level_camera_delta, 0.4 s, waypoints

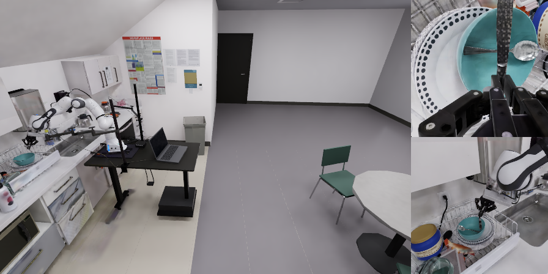R -1791 1006 1752, -29 87 -39, -52 -49 -70, 11. Camera 1231, 0 45 89, 100 0 0

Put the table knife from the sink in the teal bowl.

R475538471500500501489
